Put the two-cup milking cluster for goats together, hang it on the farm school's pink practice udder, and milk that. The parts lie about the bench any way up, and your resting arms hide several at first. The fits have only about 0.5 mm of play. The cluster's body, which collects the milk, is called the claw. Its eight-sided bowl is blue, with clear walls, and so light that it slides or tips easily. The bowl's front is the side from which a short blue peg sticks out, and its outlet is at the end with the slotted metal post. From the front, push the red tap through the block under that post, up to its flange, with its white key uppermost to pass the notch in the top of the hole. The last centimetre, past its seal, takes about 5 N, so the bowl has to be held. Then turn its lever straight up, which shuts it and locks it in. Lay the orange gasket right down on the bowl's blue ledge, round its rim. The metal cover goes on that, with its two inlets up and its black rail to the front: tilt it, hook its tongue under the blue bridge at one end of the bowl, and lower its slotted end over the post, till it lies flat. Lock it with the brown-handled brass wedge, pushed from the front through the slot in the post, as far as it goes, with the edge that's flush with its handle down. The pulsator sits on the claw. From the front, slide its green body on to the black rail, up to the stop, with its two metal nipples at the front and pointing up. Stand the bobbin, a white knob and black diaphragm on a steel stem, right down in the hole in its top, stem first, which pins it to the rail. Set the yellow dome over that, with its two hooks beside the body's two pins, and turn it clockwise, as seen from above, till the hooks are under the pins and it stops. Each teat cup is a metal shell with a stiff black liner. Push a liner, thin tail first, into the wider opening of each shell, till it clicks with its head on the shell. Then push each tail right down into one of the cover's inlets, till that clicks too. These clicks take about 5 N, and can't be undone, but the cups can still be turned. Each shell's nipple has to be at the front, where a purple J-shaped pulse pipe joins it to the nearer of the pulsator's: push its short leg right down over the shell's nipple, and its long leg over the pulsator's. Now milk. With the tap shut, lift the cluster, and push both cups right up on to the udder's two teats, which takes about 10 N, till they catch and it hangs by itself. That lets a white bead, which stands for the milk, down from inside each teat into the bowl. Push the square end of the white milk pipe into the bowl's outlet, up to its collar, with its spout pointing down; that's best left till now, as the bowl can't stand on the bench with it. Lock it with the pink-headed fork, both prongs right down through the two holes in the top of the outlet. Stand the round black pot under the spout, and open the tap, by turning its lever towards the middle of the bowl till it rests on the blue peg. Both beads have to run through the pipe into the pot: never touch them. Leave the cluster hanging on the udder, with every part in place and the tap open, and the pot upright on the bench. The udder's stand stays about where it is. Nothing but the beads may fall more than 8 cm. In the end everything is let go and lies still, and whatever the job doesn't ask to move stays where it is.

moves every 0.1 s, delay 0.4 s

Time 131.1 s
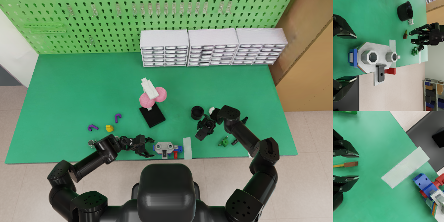C563 R555798367485599500421487560039e599711299 L483800339582557502503500400077e391727278

R505501506500497494500
R504499506500497494500
R505500505500496495500
R503500504500497497500
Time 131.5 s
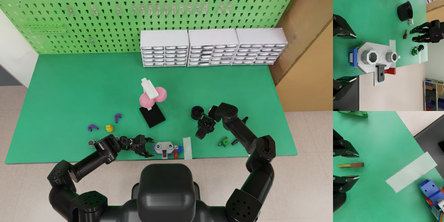C563 R557798370492600500417493556039e596711301 L483800339582557502503500400077e391727278

hold
hold
hold
hold
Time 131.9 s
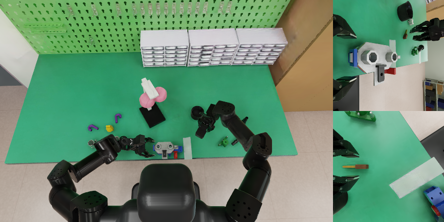C563 R559798372499600500414499552039e593710304 L483800339582557502503500400077e391727278

R500509500 L509506500
R500515500 L515510500
R499516499 L517511497
R499513498 L513510498
R500510498 L511508499
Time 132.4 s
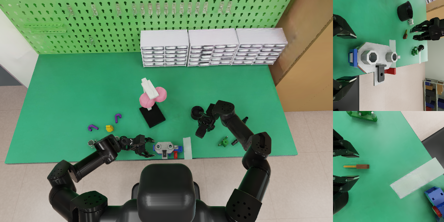C563 R559798372500600500414500551039e592710305 L483800339582557503503500400077e392727278

R500508498 L509506499
R500507498 L507506499
R499505498 L505504499
R499506498 L503502499499500500466
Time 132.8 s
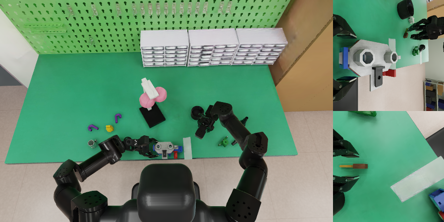C563 R559803373500600500414500551039e589712305 L489804340582557503503501400077e395730279

R500508499 L501501499500500500466
R500510498 L501500499500500500475
R499508498 L501500499500500500488
R499505498500501500460 L501500499500500500488
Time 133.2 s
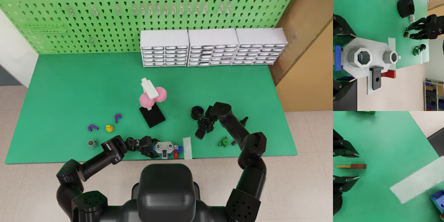C563 R560804373500600500414500551039e588712306 L491805340582557503503500400073e397731280

R500502499500501500460 L500500499500500500488
R500502498500500500473
R501501499500500500489
R501501499500500500489
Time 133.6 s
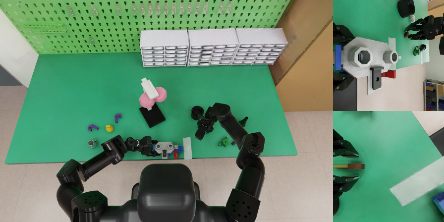C563 R559807373500600500414500552033e587713306 L491805340582557503503500400056e397731280

R501501499500500500489
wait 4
R499482498
R498464497
R488467490500496501490
R480478483500492500490
R475487477499491500490
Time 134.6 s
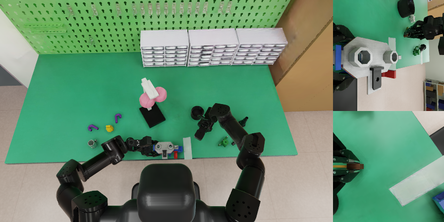C563 R559806372501600500414500552012e588713305 L491805339582557503503500400056e397731280

R475490475499491500490
R475492474499491500490
R475492473500491500490
R475493473500491500490
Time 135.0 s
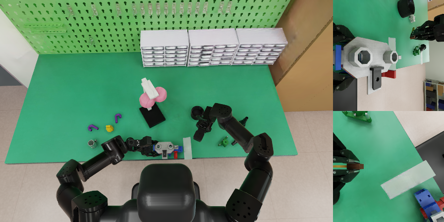C563 R554796366502600499411502545012e595711302 L491805339582557503503500400056e397731280

R475493473499490500490
R475493473499491500490
R475492474500491500490
R475492473501491500490
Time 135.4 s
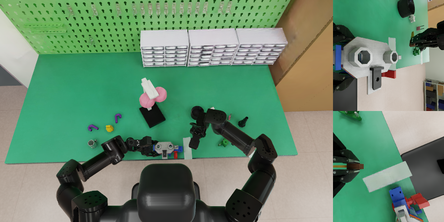C563 R545793355502600499406503534012e598711300 L491805339582557503503500400056e397731280

R475493474500491500490
R474493473500491501490
R473492473501492501490
R473492472500491501490
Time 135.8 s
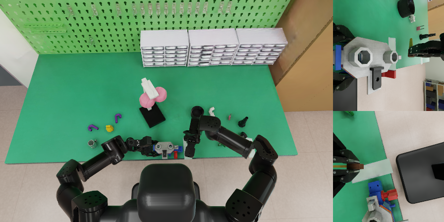C563 R535791344503600499402503522012e599712299 L491805339582557503503500400056e397731280

R474494474500491502490
R476495478501493502490
R480495481500494501490
R484496484500495501490
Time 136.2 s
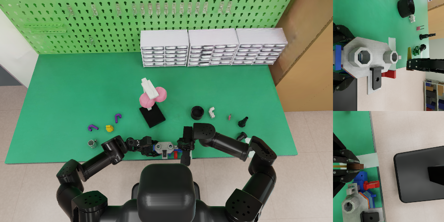C563 R526788334503600500401503511012e598714298 L491805339582557503503500400056e397731280

R487496488500496501490
R491498492
R493502498
R495505500
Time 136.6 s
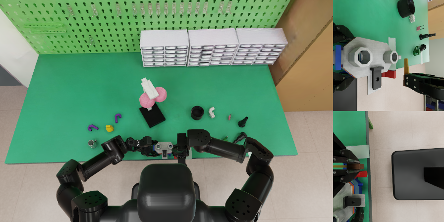C563 R519786325502600500400502502012e596716298 L491805339582557503503500400056e397731280

R495507501500499501490
R495507501e497497505
R496507501e496496505
R497504503501499500490
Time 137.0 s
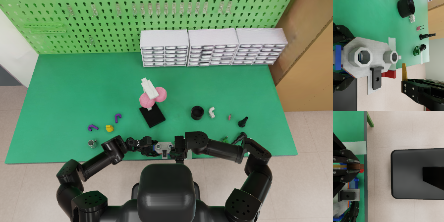C563 R516786323501600500400501499012e595717299 L491805339582557503503500400056e397731280

R497502503
R497500502
R498499502
R498499502
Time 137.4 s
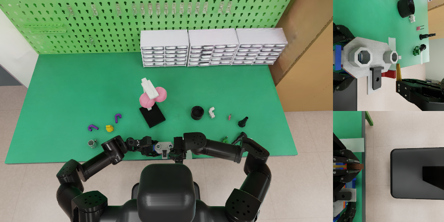C563 R515790322500600500400500498012e594717299 L491805339582557503503500400056e397731280

R498499502
R498499501
R499499501
hold
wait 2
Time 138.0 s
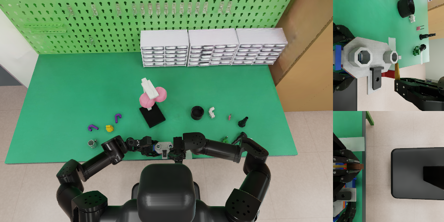C563 R514790323500600501400500498012e594717300 L491805339582557503503500400056e397731280

hold
R500500503
R500500506500501502490
R500500506
R501500506
R501500506
R500500506
R500499504
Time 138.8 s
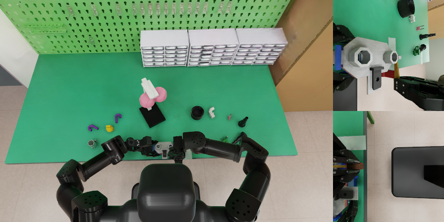C563 R514790324499600501400499498012e593716300 L491805339582557503503500400056e397731280

R500499502
hold
hold
R500500505
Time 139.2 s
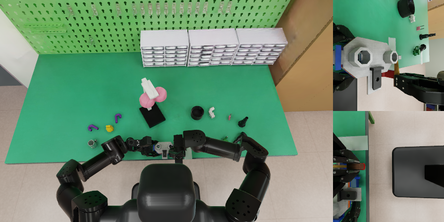C563 R514791326499600501400499498012e593716301 L491805339582557503503500400056e397731280

R500500508
R500500510
R500500510
R500500506
R500500505
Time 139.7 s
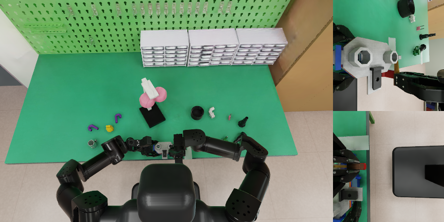C563 R514791327498600501400499498012e593716301 L491805339582557503503500400056e397731280

R501501506
R500501506
R500501506
R500501507
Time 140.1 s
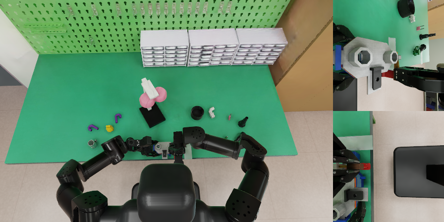C563 R514791330499600501400499498012e591715302 L491805339582557503503500400056e397731280

R501501507
R501501505
R501501504
R501501504
